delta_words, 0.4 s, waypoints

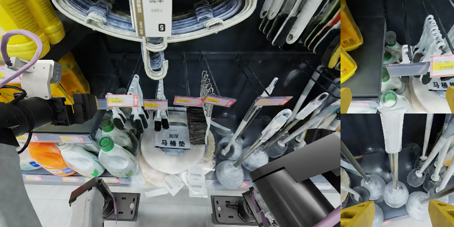R 469 396 227, 22 63 74, 97 -5 -24, 55. L -259 264 260, 4 55 84, 100 -1 -4, 94. Camera 862, -1 77 63, 100 1 0

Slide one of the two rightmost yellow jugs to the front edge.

R left 26 up 14 near 24 tipnear 10 tipleft 6 open 1 L right 0
